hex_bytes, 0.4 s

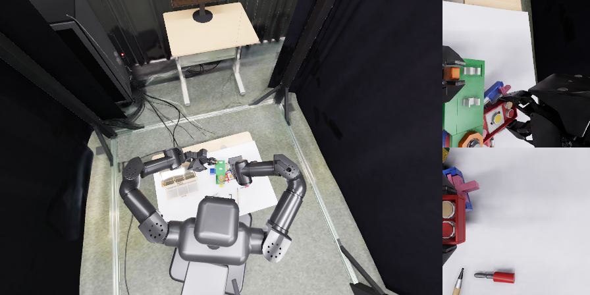R 125 1203 294, 0 100 1, 27 1 -96, 52. L -22 1165 373, 84 54 1, 1 0 -100, 16. Camera 1294, 2 92 38, 100 -2 0

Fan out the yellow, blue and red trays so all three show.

7F48AA7FE7F280599AE63800800800800800800FFF
